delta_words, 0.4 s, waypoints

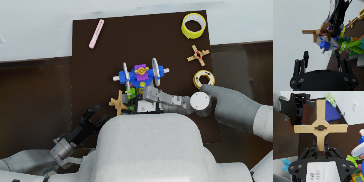R -37 1108 267, -95 32 4, 6 6 100, 13. L -121 1096 244, 71 -13 70, 41 88 -25, 56. Camera 1291, 0 96 28, 100 0 0

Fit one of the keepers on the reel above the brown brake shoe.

R right 0 tipaway 0 close 13 L right 21 near 2 tipaway 10 ccw 2 tipright 3 close 1
